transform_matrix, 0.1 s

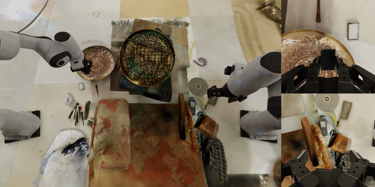R 74 -382 322, 1 1 -100, -23 -97 -1, 85. L 357 357 96, 0 0 -100, -28 96 0, 29. Camera -154 -23 1017, 34 1 -94, 0 -100 -1
right matrix: 0.974 -0.228 0.015 0.074 -0.228 -0.974 0.010 -0.382 0.012 -0.013 -1.000 0.322; gripper: 0.085
left matrix: -0.960 -0.281 0.003 0.357 -0.281 0.960 -0.003 0.357 -0.002 -0.004 -1.000 0.096; gripper: 0.029

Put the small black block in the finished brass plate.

left matrix: -0.997 -0.073 0.002 0.367 -0.073 0.997 -0.004 0.343 -0.002 -0.004 -1.000 0.085; gripper: 0.000
